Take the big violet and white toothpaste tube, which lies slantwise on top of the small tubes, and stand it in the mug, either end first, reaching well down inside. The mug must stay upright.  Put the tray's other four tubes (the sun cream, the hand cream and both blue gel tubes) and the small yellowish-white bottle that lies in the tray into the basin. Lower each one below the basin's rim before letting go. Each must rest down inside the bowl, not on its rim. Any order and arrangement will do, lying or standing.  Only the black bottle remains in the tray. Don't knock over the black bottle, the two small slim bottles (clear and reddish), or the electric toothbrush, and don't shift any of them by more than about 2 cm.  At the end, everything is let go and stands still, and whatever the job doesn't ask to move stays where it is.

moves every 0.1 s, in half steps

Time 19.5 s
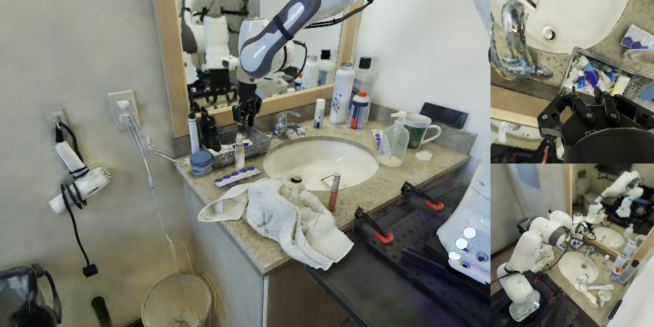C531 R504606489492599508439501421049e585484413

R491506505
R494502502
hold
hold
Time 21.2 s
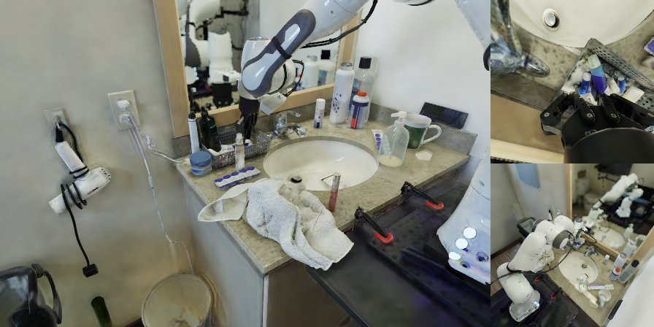C531 R502619491488599508452501412037e583492418

R488522503
R490520503
R490518503
R490518503
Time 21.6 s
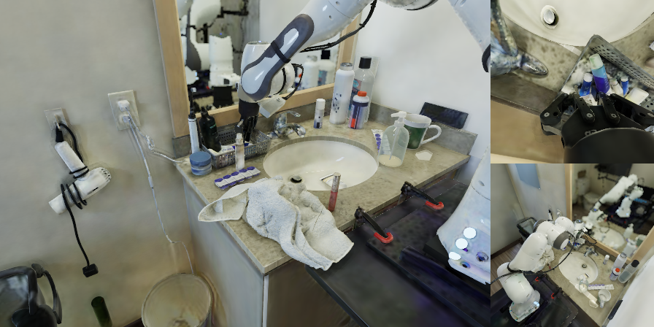C531 R502622492487599507452500412037e583494419

R490520503
R492520500
R492516500
R494510500
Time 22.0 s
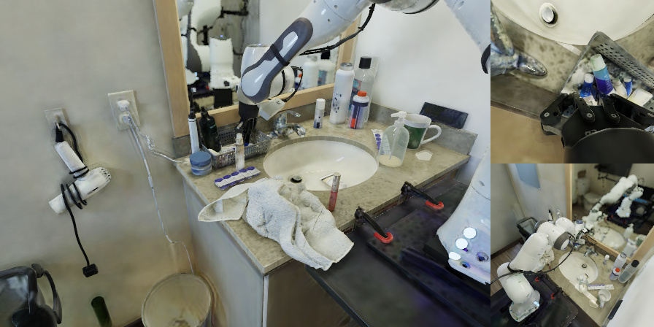C531 R501624492487599507452500412037e582496420

R494506500
R494504500
R496504499500498500463
R496504499500498500463
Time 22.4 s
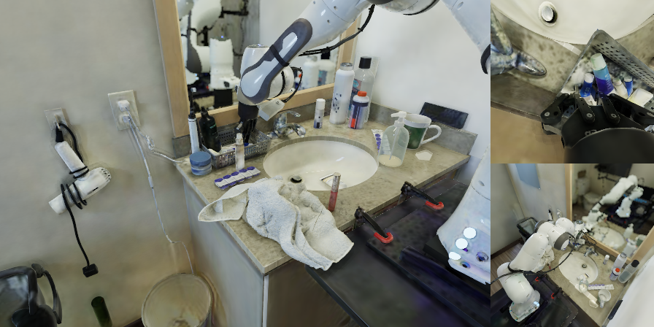C531 R501624492486599507452500412032e582496420

R498502499500498500466
R498502501500500500471
R500502500500500500471
R502502499500502500471
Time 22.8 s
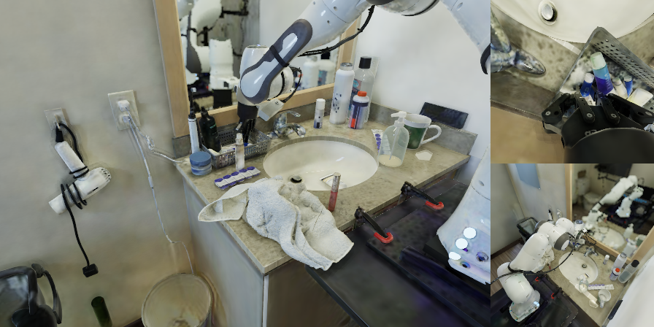C531 R500624492486599507453500412030e582497420

hold
hold
hold
hold
hold
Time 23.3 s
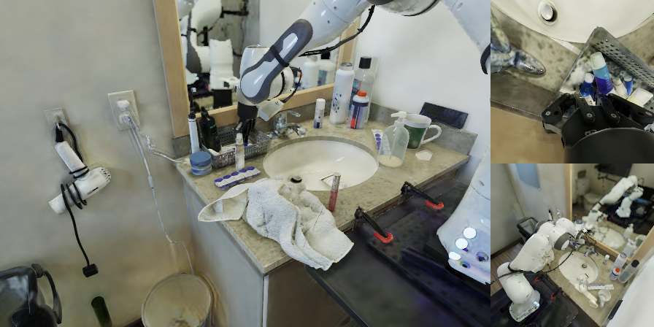C531 R500624492486599507453500412030e582497420

hold
hold
hold
R504478499
R506454498
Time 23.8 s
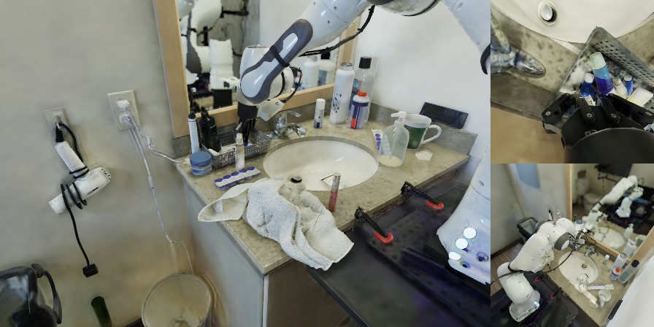C531 R500624492486599507452500412030e583496420

R513408494
R520362488
R543356469499496498490
R567366450499494496490
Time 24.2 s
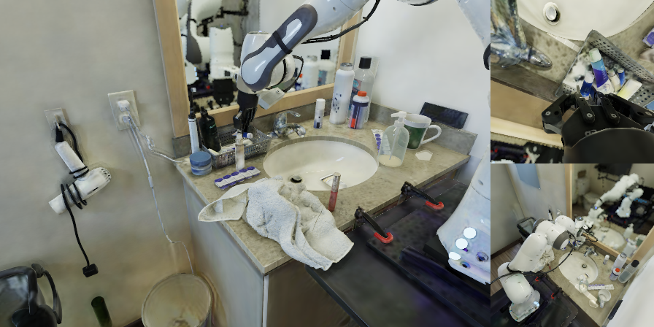C531 R501612494485598509452501412029e586490418

R590406429497494497490
R605444415495492495490
R609470407495492497490
R606482410498492499490
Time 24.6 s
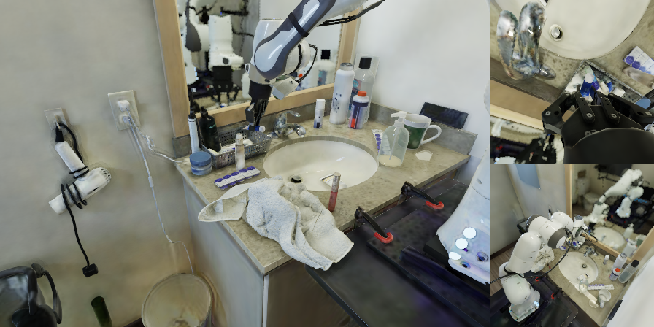C531 R512606486486599508454501411029e593479413

R604484413498492501490
R603482415501492502490
R602482418501492502490
R603486422501492502490
